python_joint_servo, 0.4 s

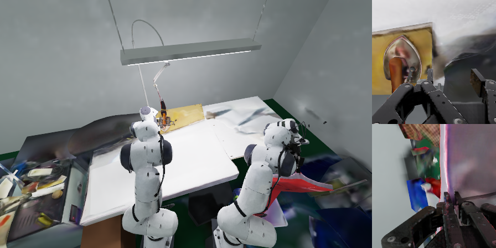R joints -15 43 -30 -76 -24 67 43, 318 -650 1037, -90 0 -43, 43 -3 -90, 9. L joints -4 23 18 -110 -11 158 1, 713 391 970, 42 14 -90, -30 95 0, 55. Camera -110 62 1908, 67 2 -74, 4 -100 2
right.servo_j([-0.255, 0.753, -0.522, -1.325, -0.426, 1.161, 0.748])
right.gripper.move(0.009)
left.servo_j([-0.063, 0.410, 0.309, -1.912, -0.200, 2.756, 0.015])
left.gripper.move(0.055)

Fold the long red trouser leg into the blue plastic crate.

right.servo_j([-0.317, 0.854, -0.492, -1.083, -0.290, 1.120, 0.776])
right.gripper.move(0.000)
